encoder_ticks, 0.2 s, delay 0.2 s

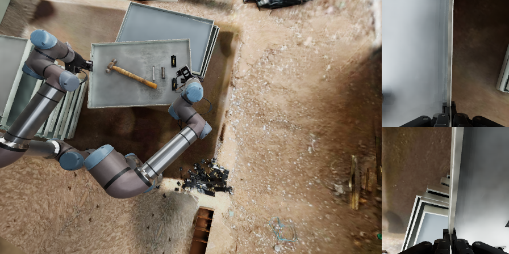R joints 60 -80 94 -130 -62 -42, 689 -343 329, 59 21 -78, -32 95 1, 4. L joints 76 -85 87 -97 -87 -31, 571 259 323, 11 3 -99, -32 95 0, 4. Camera 283 -453 1211, 13 4 -99, 28 -96 0
2726,1135,3119,567,1343,1575,4,2917,1077,3038,947,1061,1690,4

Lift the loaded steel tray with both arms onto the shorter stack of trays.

2747,1193,3065,553,1331,1596,0,2928,1132,2990,938,1060,1701,0
